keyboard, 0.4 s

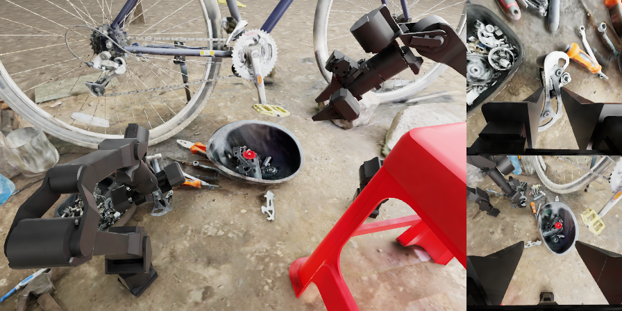R 208 323 558, -64 74 21, 31 0 95, 86. L -209 573 490, 10 94 32, 90 -23 38, 24. Camera 632, 0 65 76, 100 0 0

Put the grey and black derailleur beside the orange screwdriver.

L> f7 x24
